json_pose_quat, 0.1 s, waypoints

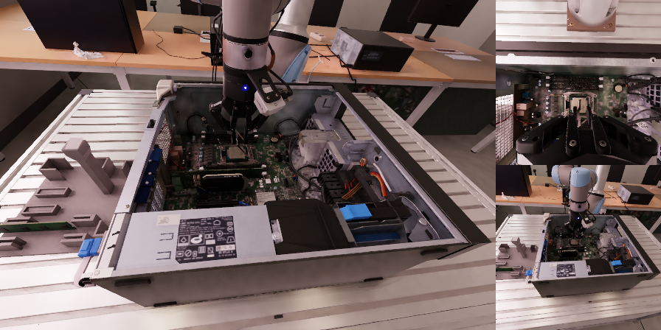R 318 -30 81, 0 0 -100, 0 100 0, 25. Camera 689 -77 389, -67 13 -73, 12 99 7
{"arm": {"position": [0.318, -0.030, 0.081], "rotation": [0.002, -0.001, 1.000, -0.001], "gripper": 0.025}}

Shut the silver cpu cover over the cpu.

{"arm": {"position": [0.317, -0.049, 0.066], "rotation": [0.001, -0.004, 1.000, -0.001]}}
